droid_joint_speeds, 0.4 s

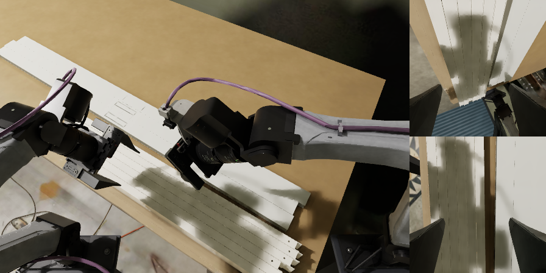R joints 75 107 96 -37 13 14, 152 81 181, 38 57 -73, 83 -55 0, 79. L joints -20 56 51 -65 14 -79, 157 245 159, 24 -34 -91, 80 -47 38, 82. Camera -165 60 747, 57 0 -82, 0 -100 0

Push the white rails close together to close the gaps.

[0.00, 0.00, 0.00, 0.00, 0.00, 0.00, 0.09, 0.08, 0.12, 0.19, -0.15, 0.02, 0.09, 0.07]
